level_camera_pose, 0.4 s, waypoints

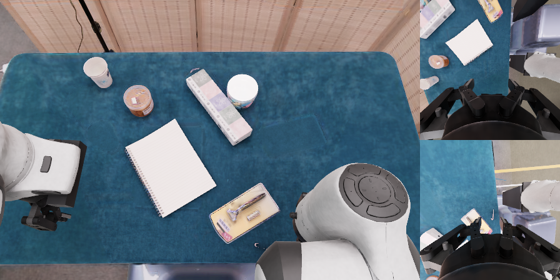R 190 623 12, 5 99 -12, -13 -11 -99, 46. L -263 526 87, 0 100 -3, -4 -3 -100, 85. Camera 826, 0 94 34, 100 0 0
R547656253505599488487489401046 L434631272500600497496497400085

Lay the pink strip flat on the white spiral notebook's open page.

R537690247507597477481478404026
